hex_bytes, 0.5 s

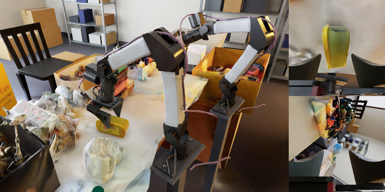R 166 344 1172, -79 49 36, -45 -87 19, 71. L -139 526 696, -18 98 4, 37 3 93, 86. Camera 589, 0 51 86, 100 0 0

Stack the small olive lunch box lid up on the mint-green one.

8008008008008008002EB8158428057DB82480400C
